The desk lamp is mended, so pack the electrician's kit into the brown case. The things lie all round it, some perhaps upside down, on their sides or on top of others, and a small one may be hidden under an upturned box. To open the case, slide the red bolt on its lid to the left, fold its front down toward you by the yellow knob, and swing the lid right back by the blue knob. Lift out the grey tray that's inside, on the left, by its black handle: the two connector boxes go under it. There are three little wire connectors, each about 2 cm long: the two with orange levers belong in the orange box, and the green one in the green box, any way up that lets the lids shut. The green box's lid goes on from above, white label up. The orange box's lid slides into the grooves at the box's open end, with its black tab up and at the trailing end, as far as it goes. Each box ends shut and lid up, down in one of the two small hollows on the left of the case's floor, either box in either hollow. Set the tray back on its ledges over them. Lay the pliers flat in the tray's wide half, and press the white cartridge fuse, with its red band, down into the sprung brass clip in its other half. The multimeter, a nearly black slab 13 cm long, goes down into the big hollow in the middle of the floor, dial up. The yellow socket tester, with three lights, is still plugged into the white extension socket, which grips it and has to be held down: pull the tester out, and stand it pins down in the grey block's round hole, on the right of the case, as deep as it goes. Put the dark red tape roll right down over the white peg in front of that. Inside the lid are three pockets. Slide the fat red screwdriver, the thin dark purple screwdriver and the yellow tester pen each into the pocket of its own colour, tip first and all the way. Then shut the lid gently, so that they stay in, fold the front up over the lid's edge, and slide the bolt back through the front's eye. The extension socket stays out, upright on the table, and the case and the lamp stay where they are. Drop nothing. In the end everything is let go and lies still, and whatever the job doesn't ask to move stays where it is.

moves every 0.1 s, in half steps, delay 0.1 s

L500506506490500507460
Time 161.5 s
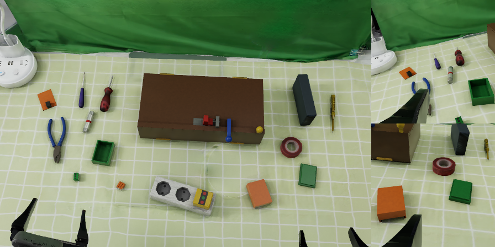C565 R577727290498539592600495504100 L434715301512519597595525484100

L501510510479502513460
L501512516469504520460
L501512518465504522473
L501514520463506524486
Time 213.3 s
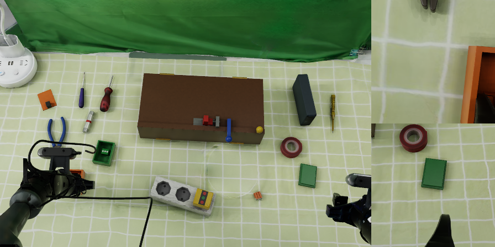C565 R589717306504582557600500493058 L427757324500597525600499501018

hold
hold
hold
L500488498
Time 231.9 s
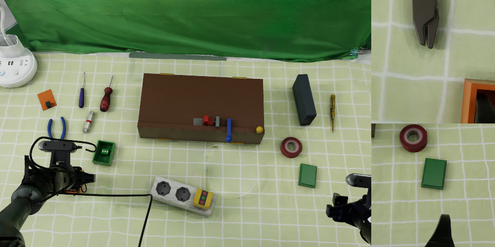C565 R589717306504582557600500493059 L427756330501594534600499500021

L501438482498500500496
L501434484498500500495
L499432490
L500452496
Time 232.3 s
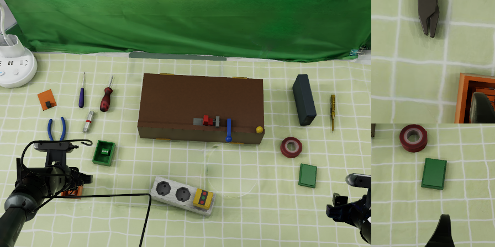C565 R589717306504582557600500493059 L427748327501595532600499500021

L500470498
L500484502
L500486504
L500486506
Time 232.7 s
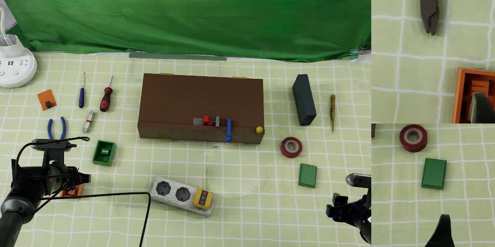C565 R589717306504582557600500493059 L427745326501595532600499500021

L500486504
L500488504
L500494502
hold
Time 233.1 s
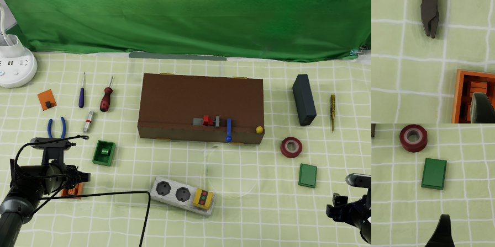C565 R589717306504582557600500493059 L427744327501595533600499500021

hold
hold
L491498521500496500513
L482500539500490500513
L471502562500484500507
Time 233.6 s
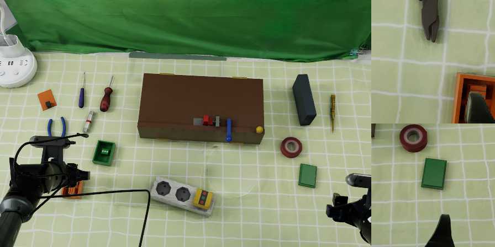C565 R589717306504582557600500493059 L427743329500594533600499500030

L466504570498480500500
L466506566498482500500
L464506566498482500500
L464506570498480500500
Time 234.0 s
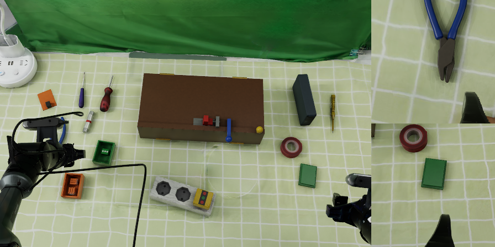C565 R589717306504582557600500493059 L422742341498594534600499510034

L464506568498480500500
L464506570498478500500
L462506572498478500500
L462508568498480500500
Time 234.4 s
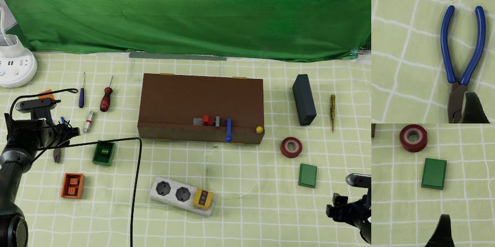C565 R589717306504582557600500493059 L417742353494594534598499521034

L462508570496480500500
L462506570496478500500
L464506566496480500500
L465508558498482500500
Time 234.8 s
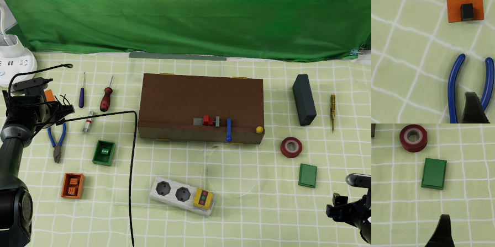C565 R589717306504582557600500493059 L411742366490594533595499531034

L471508550498484500500
L474508539498486500500
L480508531498488500500
L483508521498490500500
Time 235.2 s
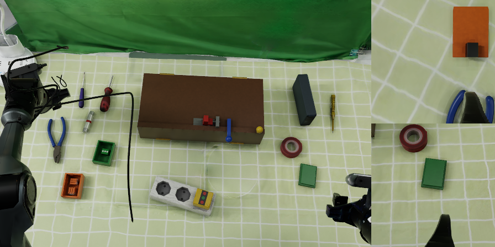C565 R589717306504582557600500493059 L407742376487594532592499540034

L485508517496492500500
L485508515496494500500
L485508515498494500500
L487510513498494500500
